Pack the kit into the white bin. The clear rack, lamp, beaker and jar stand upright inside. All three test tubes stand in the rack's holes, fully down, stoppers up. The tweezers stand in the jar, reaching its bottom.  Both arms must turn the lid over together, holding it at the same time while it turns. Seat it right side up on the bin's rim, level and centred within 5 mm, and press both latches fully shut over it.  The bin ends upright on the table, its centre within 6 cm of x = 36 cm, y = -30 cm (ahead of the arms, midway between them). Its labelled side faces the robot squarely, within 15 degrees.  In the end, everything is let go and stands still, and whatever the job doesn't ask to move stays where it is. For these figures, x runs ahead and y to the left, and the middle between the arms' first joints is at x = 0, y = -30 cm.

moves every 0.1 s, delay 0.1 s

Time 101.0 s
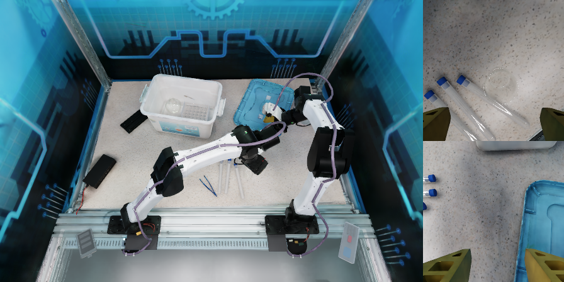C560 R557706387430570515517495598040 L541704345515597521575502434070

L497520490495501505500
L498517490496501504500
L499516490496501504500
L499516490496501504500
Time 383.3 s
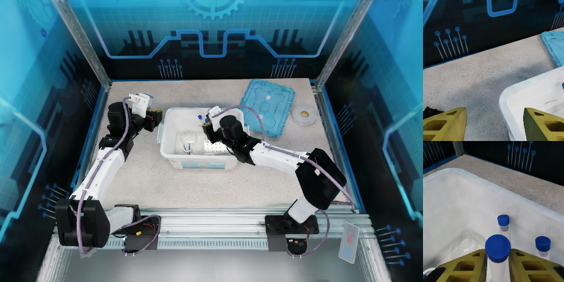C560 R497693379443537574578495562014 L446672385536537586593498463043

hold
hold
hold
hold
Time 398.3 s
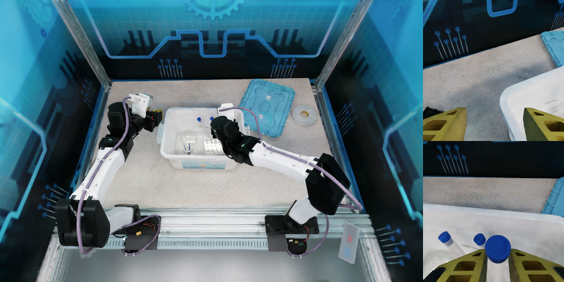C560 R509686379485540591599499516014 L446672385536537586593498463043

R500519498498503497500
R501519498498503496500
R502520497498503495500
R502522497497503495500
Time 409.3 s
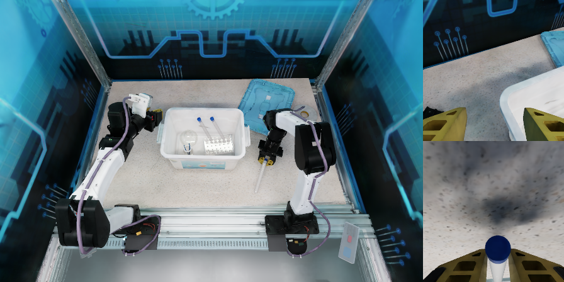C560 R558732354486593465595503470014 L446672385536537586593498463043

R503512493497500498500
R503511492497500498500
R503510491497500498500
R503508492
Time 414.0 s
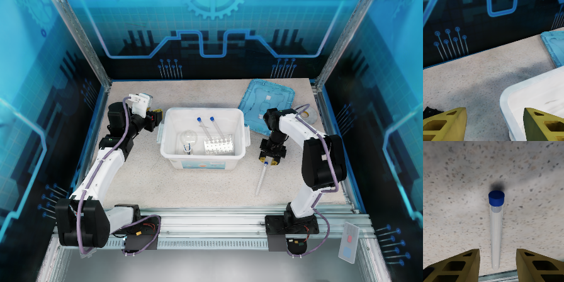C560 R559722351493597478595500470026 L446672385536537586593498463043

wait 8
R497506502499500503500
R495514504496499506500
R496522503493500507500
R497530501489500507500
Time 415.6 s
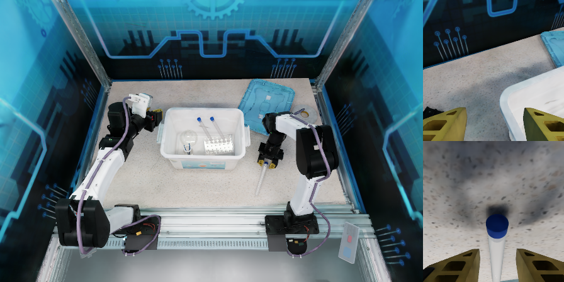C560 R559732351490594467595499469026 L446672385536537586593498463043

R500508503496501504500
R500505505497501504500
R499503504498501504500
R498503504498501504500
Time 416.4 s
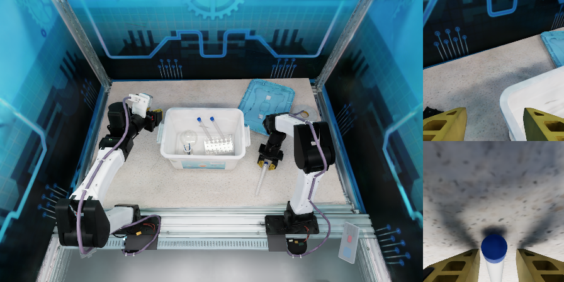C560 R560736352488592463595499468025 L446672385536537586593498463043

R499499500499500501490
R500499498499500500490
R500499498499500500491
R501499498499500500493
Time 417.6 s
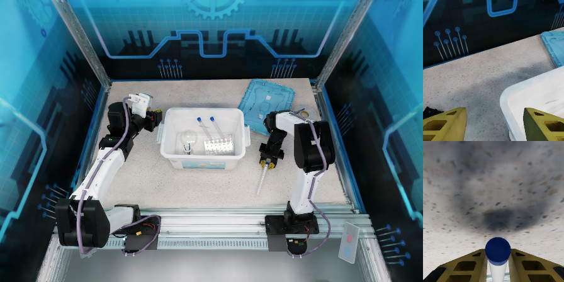C560 R560732351487590458595499468014 L446672385536537586593498463043

R499473502504500500500
R499477504505500501500
R499483503505500500500
R499487501504500500500
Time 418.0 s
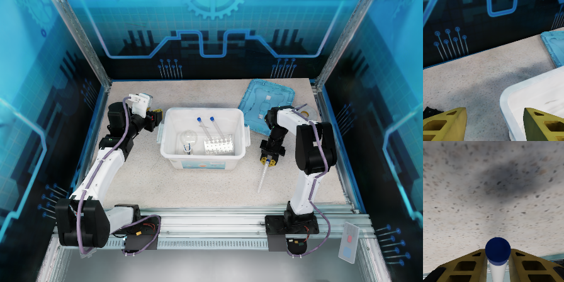C560 R560727352487590459595499468014 L446672385536537586593498463043

R499489500503500500500
R499490500503500500500
R499490500503500500500
R499490501504500500500
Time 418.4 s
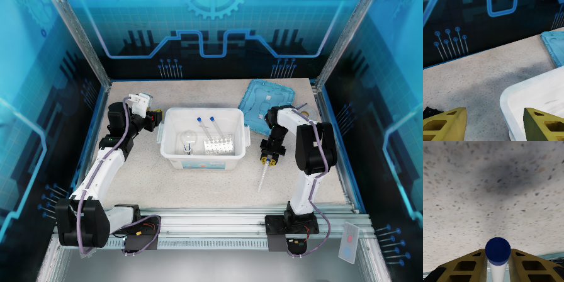C560 R560726352487590459595499468014 L446672385536537586593498463043

R499492501503500500500
R500495500
hold
hold
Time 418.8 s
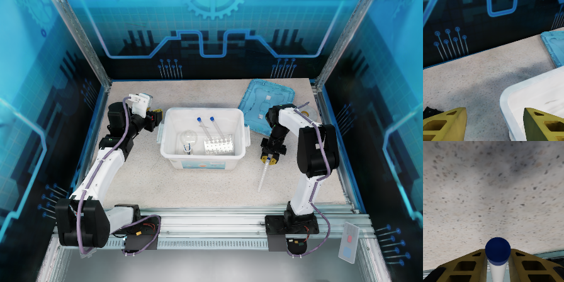C560 R560724352487592462595501468014 L446672385536537586593498463043

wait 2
R500479496501498501500
R500457491502496501500
R497444497510494503500
R494441502517492504500
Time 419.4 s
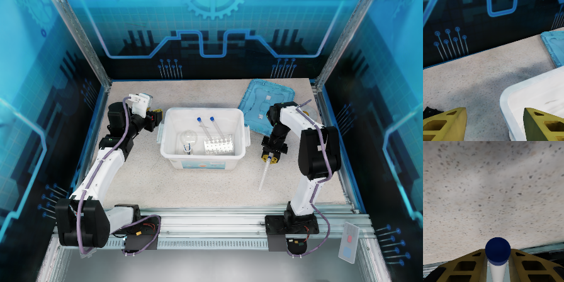C560 R560717352486593465595502469014 L446672385536537586593498463043

R491447503520490505500
R490452504521489505500
R489455506522489504500
R488455509523489504500
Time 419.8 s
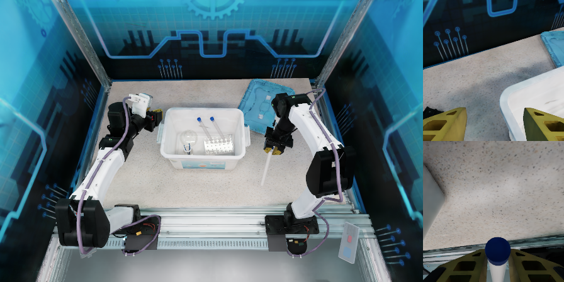C560 R558699352483597485596513477014 L446672385536537586593498463043

R487454511524489504500
R487453513525489504500
R485452516526489503500
R483451519527490503500
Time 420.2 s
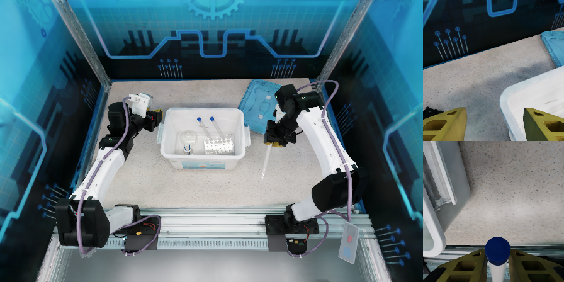C560 R554683353479597507597522490014 L446672385536537586593498463043

R480450522528490503500
R479450525529490503500
R475451530530491503500
R472453534531492503500
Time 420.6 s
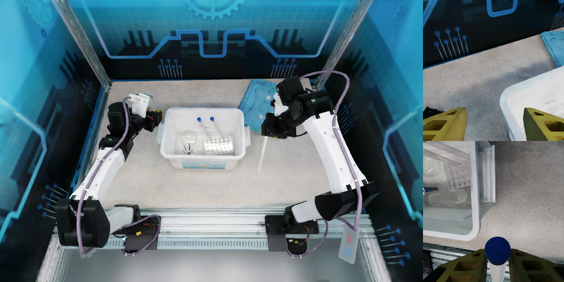C560 R548668353472593525596528505014 L446672385536537586593498463043

R467455540531492504500
R464456543532493505500
R462458545531494506500
R459461547531494506500
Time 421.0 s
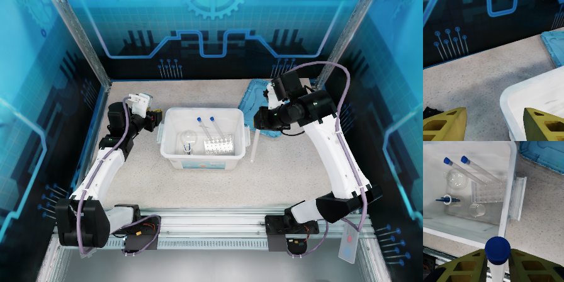C560 R539658357465585540594529520014 L446672385536537586593498463043

R464466545527495506500
R460468546527495506500
R456469546528494506500
R457471543527494506500
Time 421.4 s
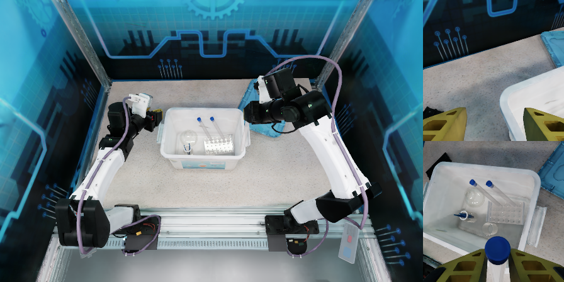C560 R530652362458576550590528532014 L446672385536537586593498463043

R454472543528493506500
R452475544528493506500
R456481541525493504500
R458487539525493504500
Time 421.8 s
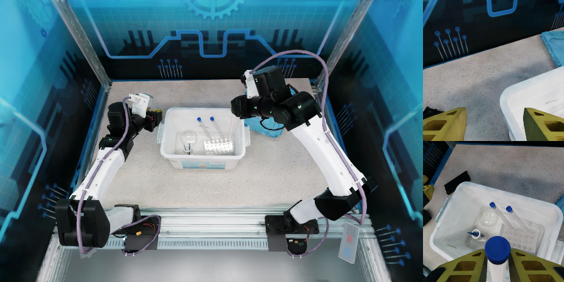C560 R520647367450564558586526545014 L446672385536537586593498463043

R461489536524494503500
R462489533524494503500
R467486530522496504500
R472490528520497504500
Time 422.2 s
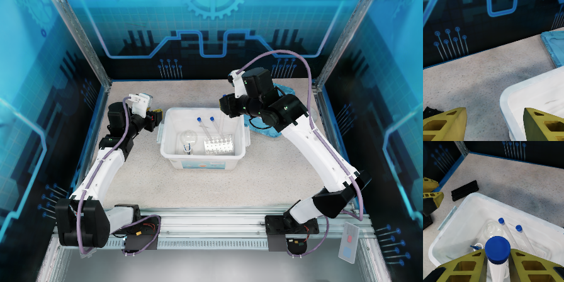C560 R511648371445557561581520555014 L446672385536537586593498463043

R476494526518498504500
R478496524517498503500
R479494522516498503500
R480491521516498504500
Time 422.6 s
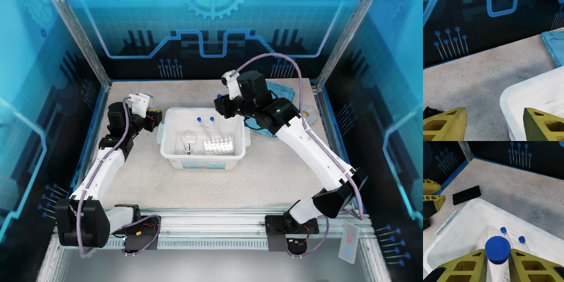C560 R507650373442553562579515560014 L446672385536537586593498463043

R480491520516498504500
R481493519515498504500
R482492517514499504500
R485489517513500504500
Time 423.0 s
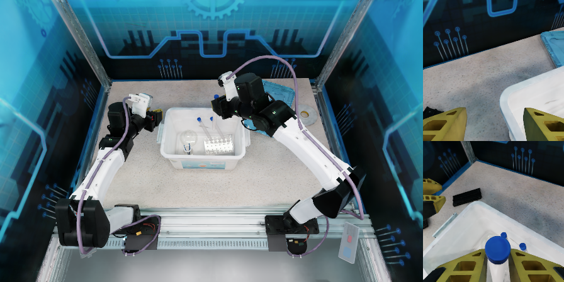C560 R505652374441550563577512563014 L446672385536537586593498463043

R486488516512500504500
R488488516511501504500
R489489516510501504500
R489489516510501504500
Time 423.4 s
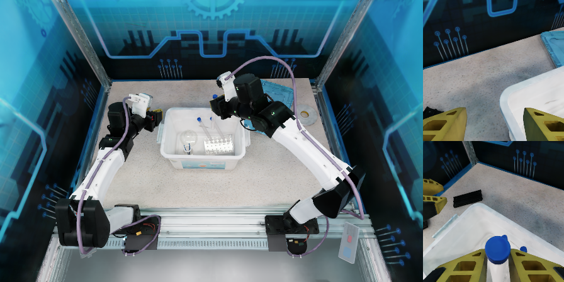C560 R504652374440549563576511564014 L446672385536537586593498463043

R489489516510501504500
R489490515509501504500
R491491513508501504500
R493488510507501505500
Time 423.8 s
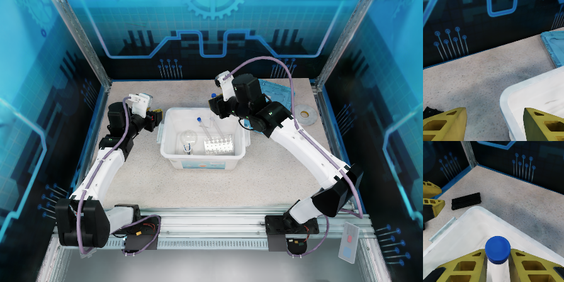C560 R503653376440547565576508564014 L446672385536537586593498463043

R496486507506501505500
R496486504505501505500
R498490502503500503500
R499495500
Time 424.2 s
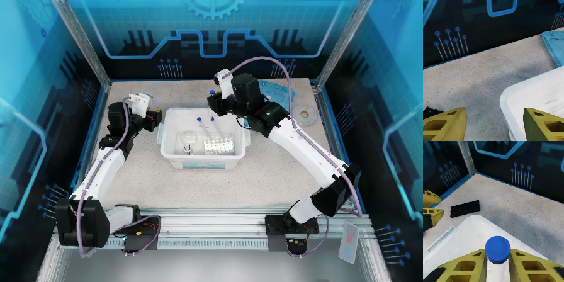C560 R502650378439542568577507564014 L446672385536537586593498463043

hold
hold
hold
R496509499502498500500
R490519499505495499500
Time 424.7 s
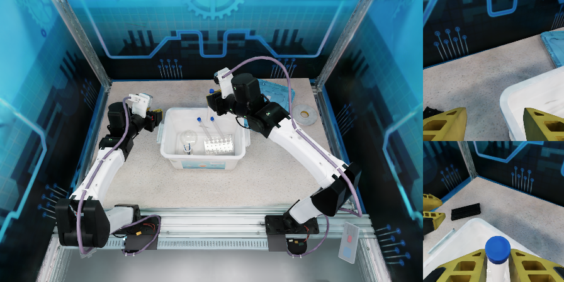C560 R501650378439540568576507564014 L446672385536537586593498463043

R488525499507493498500
R487520498510492499500
R487510499513492502500
R487506499513492503500
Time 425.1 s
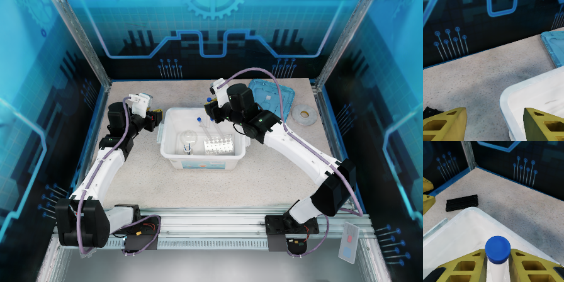C560 R499662379439542567574502567014 L446672385536537586593498463043

R488506498513492504500
R489506497512492504500
R491513495509493503500
R493517495506494502500
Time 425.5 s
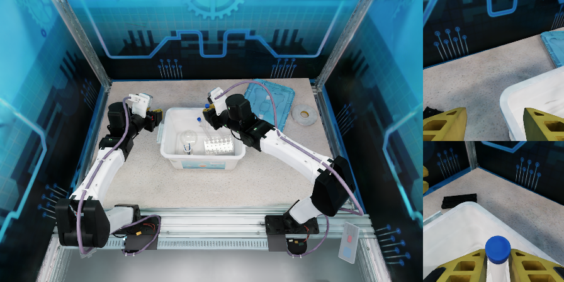C560 R497671380436537568572496570014 L446672385536537586593498463043

R494516495503495501500
R495516495501495500500
R494513495500495501500
R494515495500495500500
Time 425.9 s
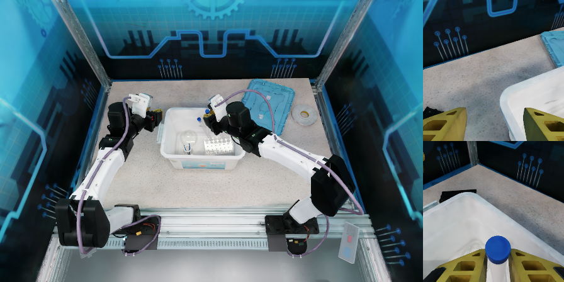C560 R497678379435536568571494571014 L446672385536537586593498463043

R494516496500496500500
R494516497500496500500
R494515497500496501500
R494514497500496501500
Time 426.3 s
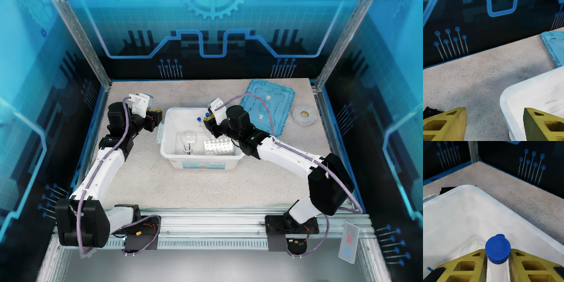C560 R497682379435536567570493571014 L446672385536537586593498463043

R494513497500496501500
R494513497500496501500
R495514497499496500500
R495516497499496500500
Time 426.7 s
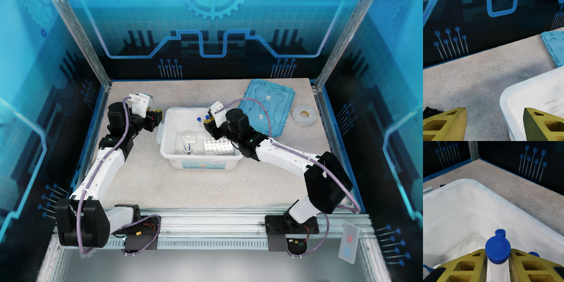C560 R497686379435536567570493571014 L446672385536537586593498463043

R495512497499496500500
R495512497499497500500
R496510496499497500500
R496510496499497500500
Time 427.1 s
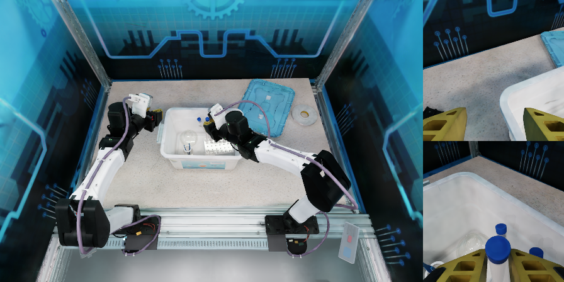C560 R497689379435536567570493571014 L446672385536537586593498463043

R496512496498497499500
R496513496497497499500
R497514495497497498500
R497512495497497499500
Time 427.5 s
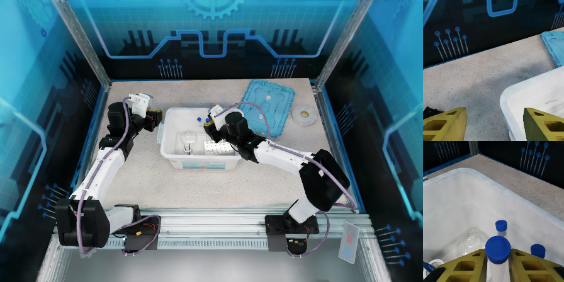C560 R497691378435537567570494571014 L446672385536537586593498463043

R497510495497497499500
R496508496498497499500
R496507496498497499500
R496507496498497499500
R496506496498497500500
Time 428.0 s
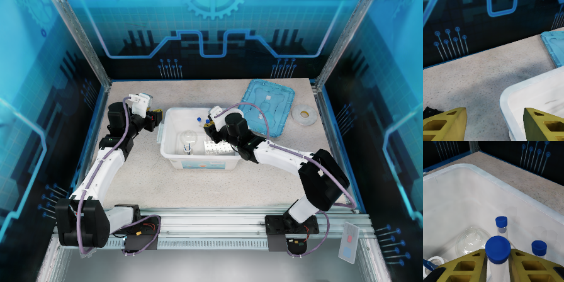C560 R497692378435538566570494571014 L446672385536537586593498463043

R497505496498497500500
R498504497499497500500
R499503497
R500502498
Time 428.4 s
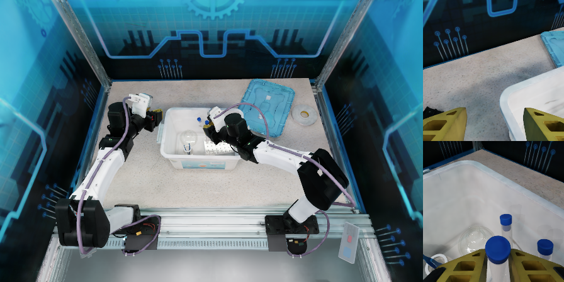C560 R497693377434539564568495573014 L446672385536537586593498463043

hold
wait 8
R500500501
R499502502
R499504502
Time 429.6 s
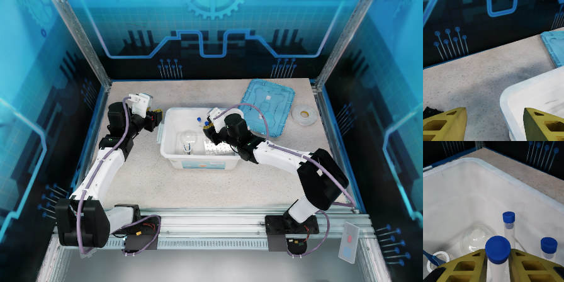C560 R496694377433539563567495574014 L446672385536537586593498463043

R499506501
R499507501
R500506501
R499506501
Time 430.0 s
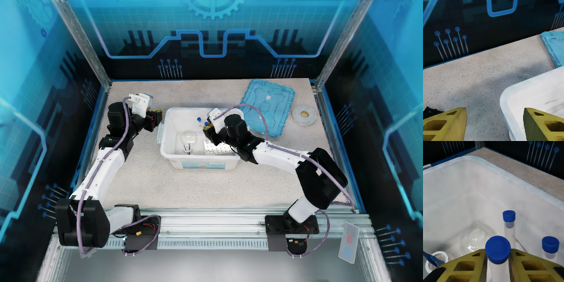C560 R496695377433539564567495574014 L446672385536537586593498463043

R500507501
R500509501
R500510501
R499510501
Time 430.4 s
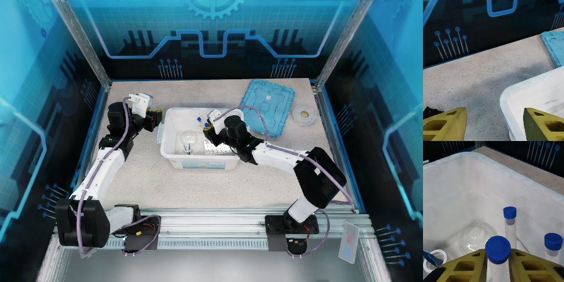C560 R496697377433539563567495574014 L446672385536537586593498463043

R499510501
R499508501
R499507501
R499508501
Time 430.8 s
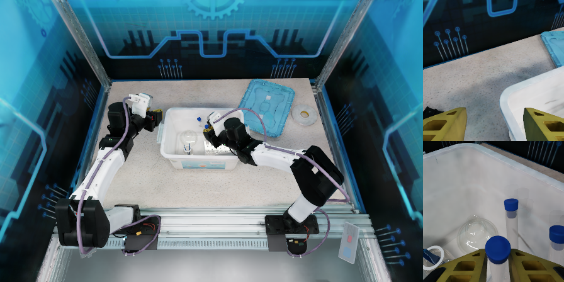C560 R496700377433539563567495574014 L446672385536537586593498463043

R499507501
R500505501
hold
hold
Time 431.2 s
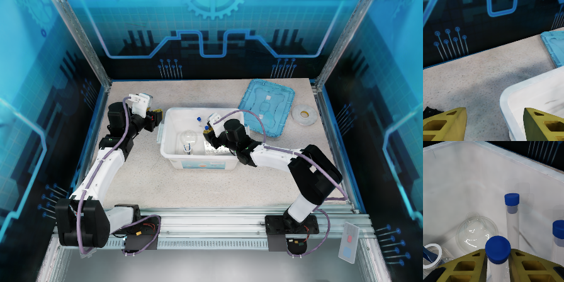C560 R496702377433539563567495574014 L446672385536537586593498463043

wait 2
R500499501
R500497501
R500494501
R500491501
R500487501
R500483501
R500479501
R499474501
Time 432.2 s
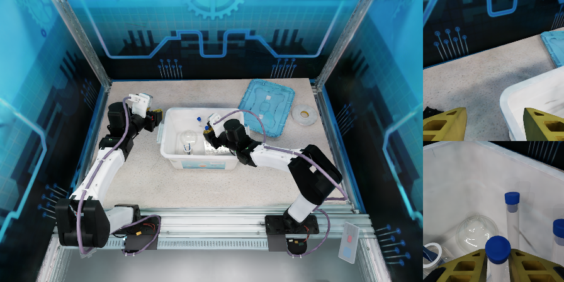C560 R496702377434540563567495574014 L446672385536537586593498463043

R499471501
R500467501
R500467501
R500468501
